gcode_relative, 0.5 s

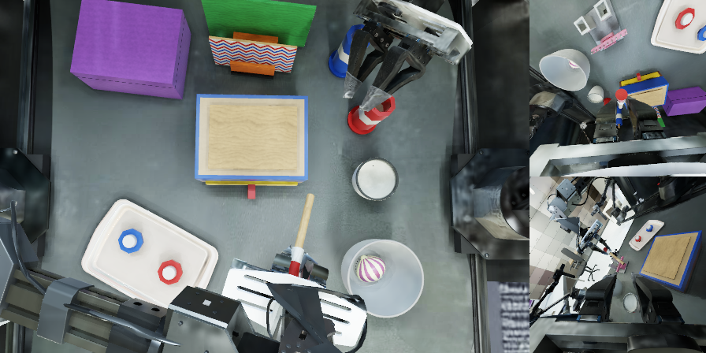R 133 -132 259, -77 54 -35, 61 42 -67, 25. L -73 -58 210, 26 -10 -96, 29 96 -2, 16. Camera -5 -1 700, 8 -3 -100, 0 -100 3

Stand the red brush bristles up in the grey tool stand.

T1 G91 G1 X0.0 Y0.0 Z0.0 A0.1 B-0.1 C0.1 S25.0
T2 G91 G1 X-62.9 Y6.9 Z3.6 A8.1 B31.3 C9.1 S0.0
